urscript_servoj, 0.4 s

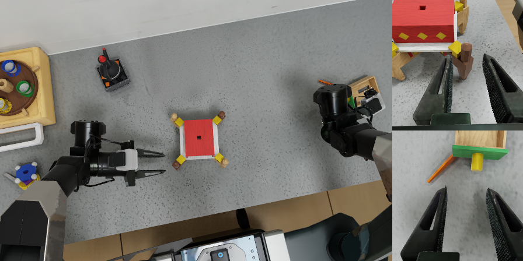R joints 3 106 -43 -10 -33 73, 364 -401 74, 46 -52 -72, -89 -30 -35, 38. L joints -14 116 -62 16 -67 75, 296 100 123, -14 -93 -35, -99 15 0, 30. Camera 199 27 902, 20 -4 -98, -20 -98 0
servoj([0.0584, 1.8440, -0.7588, -0.1721, -0.5819, 1.2748]) # right
rq_move(145) # right
servoj([-0.2502, 2.0289, -1.0774, 0.2807, -1.1779, 1.3143]) # left
rq_move(168) # left

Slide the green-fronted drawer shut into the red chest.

servoj([0.0064, 1.8542, -0.7450, -0.2000, -0.5659, 1.2797]) # right
rq_move(148) # right
rq_move(165) # left
